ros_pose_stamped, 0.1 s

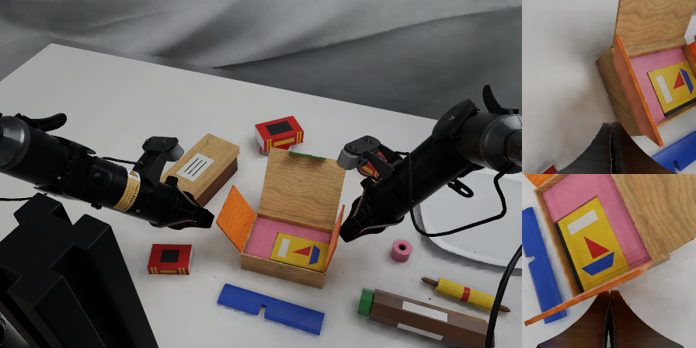R 316 -79 92, -14 48 -87, 87 -36 -34, 0. L 272 133 87, 43 -56 -71, -33 -83 46, 0. Camera -100 -86 616, 66 23 -72, 32 -95 0
right_pose: {position: {x: 0.3159, y: -0.0794, z: 0.0920}, orientation: {x: -0.822, y: -0.507, z: -0.071, w: 0.249}}
right_gripper: {position: 0.0000}
left_pose: {position: {x: 0.2716, y: 0.1328, z: 0.0870}, orientation: {x: 0.919, y: -0.098, z: 0.263, w: 0.276}}
left_gripper: {position: 0.0000}

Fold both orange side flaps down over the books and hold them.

right_pose: {position: {x: 0.3192, y: -0.0502, z: 0.0913}, orientation: {x: -0.826, y: -0.501, z: -0.084, w: 0.245}}
left_pose: {position: {x: 0.2732, y: 0.1207, z: 0.0877}, orientation: {x: 0.919, y: -0.098, z: 0.263, w: 0.276}}
